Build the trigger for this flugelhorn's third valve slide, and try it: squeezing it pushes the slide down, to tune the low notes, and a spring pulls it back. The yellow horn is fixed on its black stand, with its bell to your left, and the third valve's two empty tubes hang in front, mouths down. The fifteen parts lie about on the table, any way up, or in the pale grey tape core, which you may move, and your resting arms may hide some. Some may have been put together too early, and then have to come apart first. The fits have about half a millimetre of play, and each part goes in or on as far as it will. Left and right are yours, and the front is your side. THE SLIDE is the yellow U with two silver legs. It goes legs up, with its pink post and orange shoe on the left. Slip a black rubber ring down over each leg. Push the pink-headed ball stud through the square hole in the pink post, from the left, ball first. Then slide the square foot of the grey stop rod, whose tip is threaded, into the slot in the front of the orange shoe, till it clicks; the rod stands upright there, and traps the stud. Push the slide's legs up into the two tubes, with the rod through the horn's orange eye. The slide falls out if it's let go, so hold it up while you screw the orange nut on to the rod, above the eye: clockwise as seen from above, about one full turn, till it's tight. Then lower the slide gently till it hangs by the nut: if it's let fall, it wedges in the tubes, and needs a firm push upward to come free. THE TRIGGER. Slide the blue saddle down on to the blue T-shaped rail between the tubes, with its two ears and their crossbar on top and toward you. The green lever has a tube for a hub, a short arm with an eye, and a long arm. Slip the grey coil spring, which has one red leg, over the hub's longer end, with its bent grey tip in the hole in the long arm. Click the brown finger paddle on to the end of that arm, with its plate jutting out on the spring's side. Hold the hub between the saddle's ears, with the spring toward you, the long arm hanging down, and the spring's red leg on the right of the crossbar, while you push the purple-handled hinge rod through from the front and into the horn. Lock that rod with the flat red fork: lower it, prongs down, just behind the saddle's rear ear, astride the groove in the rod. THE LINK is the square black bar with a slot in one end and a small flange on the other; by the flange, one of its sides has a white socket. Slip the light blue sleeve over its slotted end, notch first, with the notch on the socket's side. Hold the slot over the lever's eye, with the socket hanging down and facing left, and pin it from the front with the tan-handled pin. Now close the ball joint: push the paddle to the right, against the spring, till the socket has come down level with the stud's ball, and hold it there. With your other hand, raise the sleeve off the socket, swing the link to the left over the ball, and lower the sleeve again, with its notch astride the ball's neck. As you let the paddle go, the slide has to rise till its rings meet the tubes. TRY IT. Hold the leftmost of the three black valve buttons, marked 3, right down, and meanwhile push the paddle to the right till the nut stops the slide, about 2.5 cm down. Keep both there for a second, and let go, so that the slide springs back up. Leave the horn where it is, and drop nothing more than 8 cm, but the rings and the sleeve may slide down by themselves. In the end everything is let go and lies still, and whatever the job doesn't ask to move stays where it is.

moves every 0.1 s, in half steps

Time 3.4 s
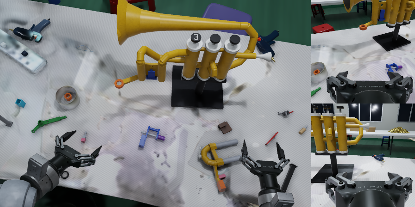C566 R582716314510521597599495491103e573692151 L448714316541561568587497450102e408668170

R496488499494498501460 L497502505493508497460
R493474497490496500460 L493504509487514496460
R485466496486492498460 L478510524481518497460
R477478494482490499460e547500512 L473516531477524494460e379458610
R472488493482490499469e550502518 L463520543473524499464e371434632
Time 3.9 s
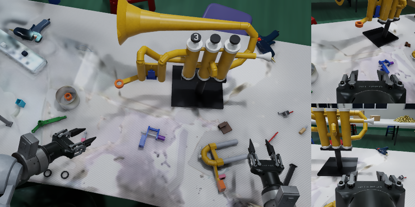C566 R578714312505535593600495497042e581691154 L447716320555567550576484437042e389663190

R470500491479490498481 L455530542470522503476
R468510491480490499494 L455528546470520505490
R468512491480490499500 L454528549469518507500e427410653
R468520489480490499500e707432559 L456528550468516512500e441390663
R467528485477486494500e688424577 L450532551468516516500
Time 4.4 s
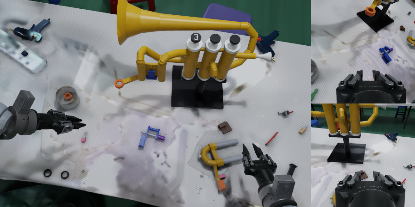C566 R571719308498553585600497505030e607685164 L438722331557580518565470430026e369642229

R465532488477488496500 L450534553471514519500
R468532489479488496500 L447534558472510525500
R470536489479488498500e584456585 L447530558477508528500
R474538488479490498500e572458587 L445530556479508530500
R487522496487494496500 L463522533487504519500
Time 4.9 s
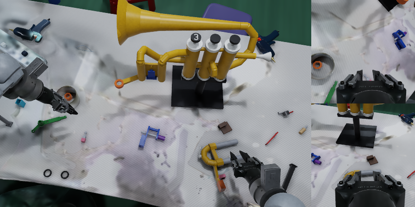C566 R563727304491569572599498514030e630675183 L428729344539592495564468430026e374621266

R485526496487494498500 L464520537492502522500
R476540490482492499500e532480566 L457528542489502530500
R487528494487494498500e532474557 L472514539496502523500
R494528499489494498500 L469516532500502522500
R487538494486494498500 L464524529500502524500e548460555
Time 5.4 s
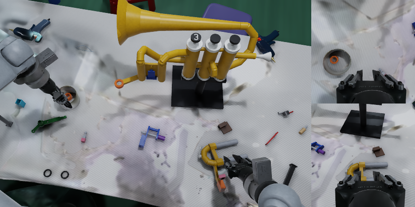C566 R558735302488577562598500519030e635672195 L420735352519598490568479430026e384613282

R485538496486494500500e513490551 L476514537502502524500
R492520499492496499500e517482540 L479508518500500514500
R502518500495498497500 L485508509502500510500
R498522498496498499500 L486508511504502511500e526474520
R496524499494498499500 L492504510504502511500e532468523
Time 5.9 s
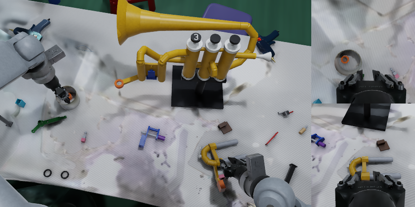C566 R556741301486582556597501522030e637670202 L416737358507599492569490429026e392607290

R496518499494498501500e511482531 L491502508502502510500
R498514500e516474532 L492506503501502508500
R506514501497498496500 L493504505501500508500
R500514498 L496504503501500506500e530476519
R496512499496498501500 L497504507503502506500e536468522
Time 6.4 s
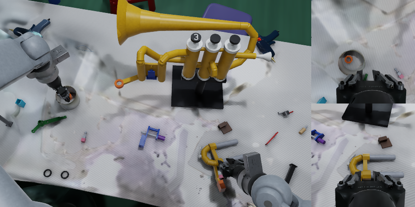C566 R556744301486583554597502523030e638668207 L415738359501600494569495428026e396603293

R498512498e511480529 L489502506501502508500
R500508500e513478526 L492502499
R506504501
hold
hold
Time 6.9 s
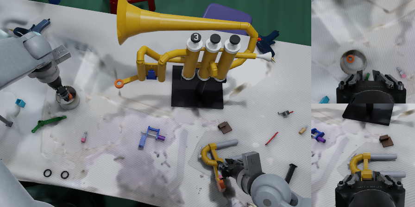C566 R555746301485584552597503524030e640666210 L414738360498600495569497427026e399600295

hold
hold
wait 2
L507526505
L512548510
L514550510502502500500
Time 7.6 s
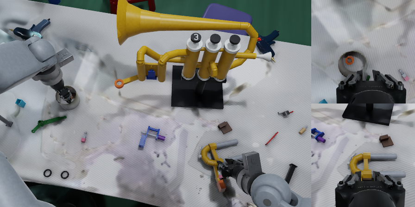C566 R555746301485584552597502524030e640666210 L415744360498600494569497428026e401603297

L508526511e535498526
L507522505e541490527
L497522505
L494528499
L498522500
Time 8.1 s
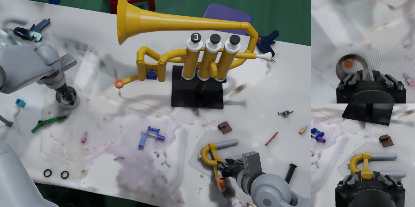C566 R555746301485584552597502524030e640666210 L415751361497600495569498427026e408605303

L505516503e527500518
L507512505e534496519
L498512500
L496514499
L500514500
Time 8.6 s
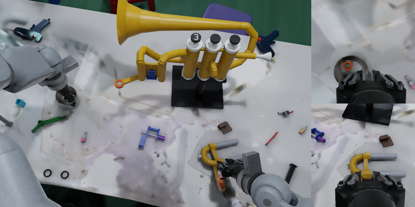C566 R555746300485584552597502524030e640666210 L416754362498600495569498427026e412606306

L502510502e522500512
L505504503500500498474e520496511
L498500500500500500474
L498502498500500500484
hold
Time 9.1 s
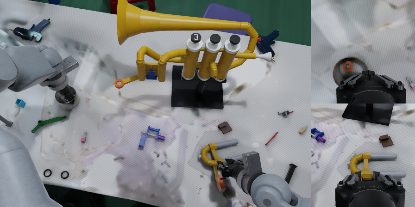C566 R555746301485584552597502524030e640666210 L416755362498600496569498427003e414606307

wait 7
L500474500
L500446500
L514428524
L531426537
L542452554e554478519
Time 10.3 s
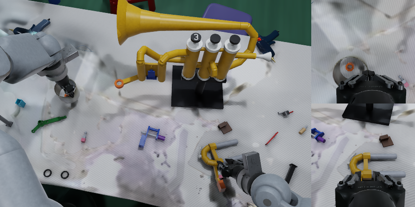C566 R555746301485584552597502524030e640666210 L420742366499600495569497428003e417599306

L544476563e566502531
L539492560
L535498563
L546502565
L548504565
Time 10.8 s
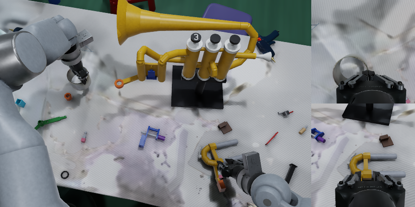C566 R555746301485584552597502524030e640666210 L431742379498600494569497427003e430604313

L538518554e557544525
L528528542e550544522
L511528531
L511522527
L512514524
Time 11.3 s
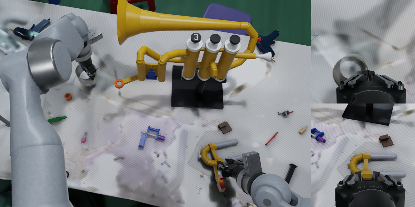C566 R555746301485584552597502524030e640666210 L436749387498600495569498427003e439615317

L513514514
L508512509e521512504
L507512505e521510504
L501510504
L501510504
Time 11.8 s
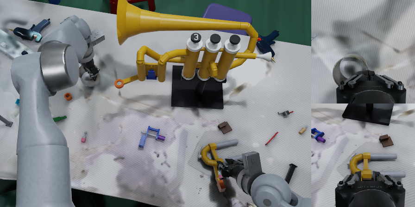C566 R555746301485584552597502524030e640666210 L437752387498600495569497427003e442618318

L503510506
L505510505
L507504505
L507500507e516500501
L507498507e516500501
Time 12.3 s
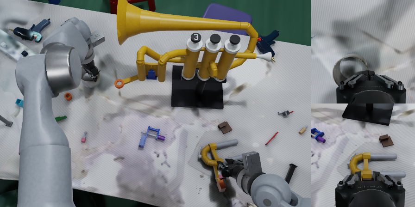C566 R555746301485584552597502524030e640666210 L437754388499600495569497427003e443620318

L501498504
L503498504
L505498503
L503498504
L503498504
hold
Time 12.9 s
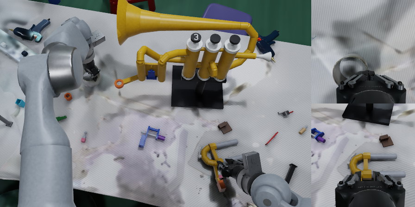C566 R555746301485584552597502524030e640666210 L437754388498600495569498427003e444620319

hold
hold
hold
L500506500
L500510500
L500510498
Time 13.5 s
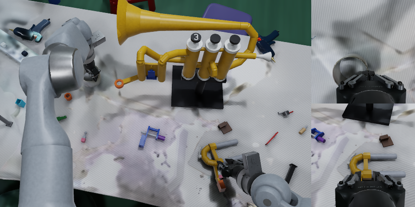C566 R555746301485584552597502524030e640666210 L437755388498600495569498427003e444621319

L502504500
hold
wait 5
L500500500500500500514
L500500500500500500513
L500500500500500500510
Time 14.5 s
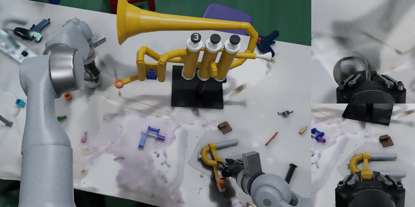C566 R555746301485584552597502524030e640666210 L438755388498600495569498427013e444622319

hold
hold
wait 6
R493520519498500498500
R488536535
R482536538
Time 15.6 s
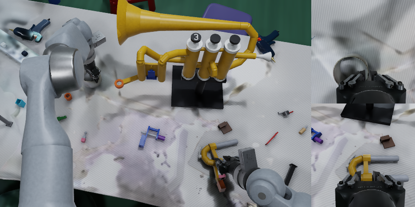C566 R554750305486584552597502524030e638669214 L438755388498600495569498427014e444622319

R491522520e501494540
R492520514e505482542
R498522514
R495524515
R492518514
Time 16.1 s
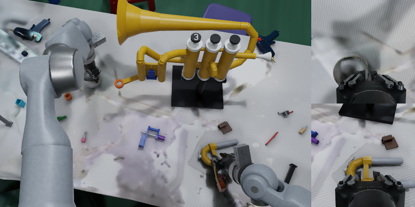C566 R553756308486585551597502524030e637669221 L438755388498600495569498427014e444622319

R494514511e501486530
R493512509e506480533
R497510509
R493512507
R493512507
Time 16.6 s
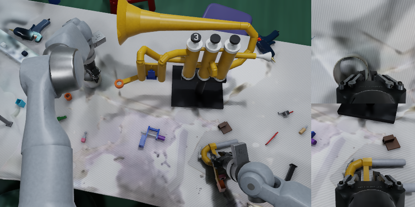C566 R552759311486585551597502524030e637668225 L438755388498600495569498427014e444622319

R495506505500498500470e501492518
R496502503500498500470e503488516
R498498502500498500481
R498500500500500500487
R498500500500500500487
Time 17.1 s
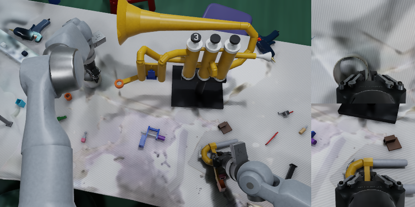C566 R552760311485585551597502525014e637666227 L438755388498600495569498427014e444621319

R498500500500500500487
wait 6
R500476500 L498474500
R500454500 L498448500
R481442507510496508490 L502434486505492491530
R463446508517492517490e518470485 L506438464507486483530
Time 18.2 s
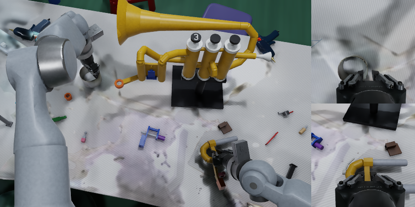C566 R548752312481582554596505526014e639664226 L438744388502600499571498430030e441610317

R450460503518490519490e512478488 L511452437506482477522
R446468503517490517490 L524464427506484477506
R456478502513492514490 L521478435503488481500e460440468
R455482500510494512490 L521480435501488482500e460450466
R448478503513492516490 L515476434505486481500
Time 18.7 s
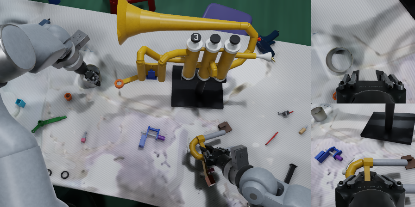C566 R538745314468571562593513533014e640663225 L443736377518598506578489438043e429593309

R445478499511492516490 L514478439505486483500
R447482501513494514490 L521480431503486483500
R440478504515492516490 L525474431504486479500
R445484499511492514490 L519478434505488481500e429476441
R448484503510492512490 L519480434505486483500e426482438
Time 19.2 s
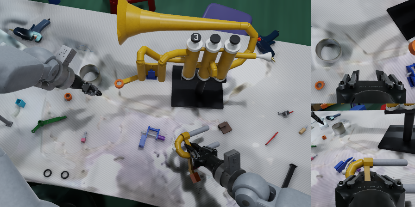C566 R522738315453557567588522543014e637667226 L447728362533593517583479448043e411583294

R440480504513492516490 L525474431506486479500
R444482504513492514490e482534499 L523478433505488481500
R446486503513492514490e479536498 L523480433505486481500
R440482506513494516490 L527474432506484479500
R446484505513494514490 L523480435503486481500
